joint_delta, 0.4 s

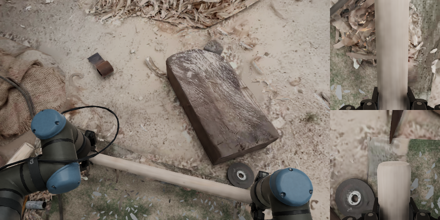R joints -72 -66 -138 -67 87 109, 317 -282 140, 0 -8 -100, -100 1 0, 38. L joints -56 -73 -140 -62 86 -55, 321 264 97, -1 -9 -100, 100 -1 -1, 36. Camera 188 -30 1001, 37 9 -92, 25 -97 0

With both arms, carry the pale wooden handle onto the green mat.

R487498461546514489462 L500518471525512499464
